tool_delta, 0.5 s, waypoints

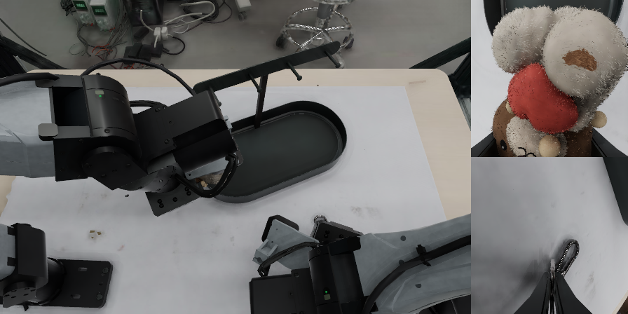R 137 534 156, 14 79 60, 29 -62 73, 5. L -91 453 233, 7 92 39, 40 33 -85, 52. Camera 554, -1 86 50, 100 1 0

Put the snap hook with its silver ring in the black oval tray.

R500510491499499500495 L500499500500500500497
